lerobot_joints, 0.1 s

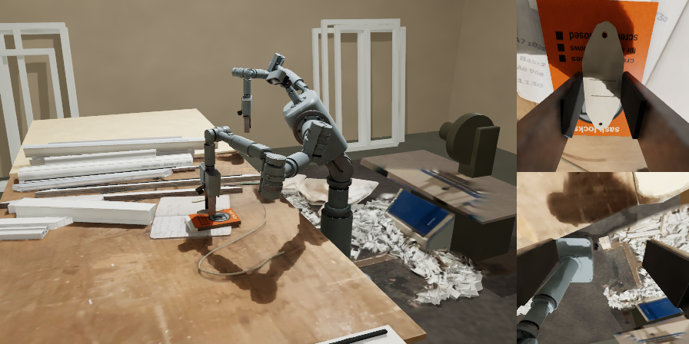R joints 64 37 -6 -114 114 98 62, 446 -371 174, 0 0 -100, 0 -100 0, 87. L joints -51 23 10 -117 -97 90 -75, 539 484 61, 3 -2 -100, 42 -91 3, 36. Base. Head 24 58. Camera 275 2142 830, 4 -94 -34, -100 -4 0
{"right_j1.pos": 64.2, "right_j2.pos": 37.0, "right_j3.pos": -6.4, "right_j4.pos": -114.2, "right_j5.pos": 113.8, "right_j6.pos": 98.4, "right_j7.pos": 61.7, "right_grip.pos": 99, "left_j1.pos": -50.6, "left_j2.pos": 23.4, "left_j3.pos": 10.0, "left_j4.pos": -116.8, "left_j5.pos": -97.4, "left_j6.pos": 89.9, "left_j7.pos": -74.6, "left_grip.pos": 41, "forward.pos": 0.0, "left.pos": 0.0, "turn_left.pos": 0.0, "pan.pos": 24.3, "tilt.pos": 57.9}

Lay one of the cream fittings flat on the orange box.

{"right_j1.pos": 64.2, "right_j2.pos": 37.0, "right_j3.pos": -6.4, "right_j4.pos": -114.2, "right_j5.pos": 113.8, "right_j6.pos": 98.4, "right_j7.pos": 61.7, "right_grip.pos": 99, "left_j1.pos": -50.2, "left_j2.pos": 19.1, "left_j3.pos": 10.0, "left_j4.pos": -118.1, "left_j5.pos": -96.6, "left_j6.pos": 91.6, "left_j7.pos": -70.4, "left_grip.pos": 36, "forward.pos": 0.0, "left.pos": 0.0, "turn_left.pos": 0.1, "pan.pos": 24.2, "tilt.pos": 57.9}
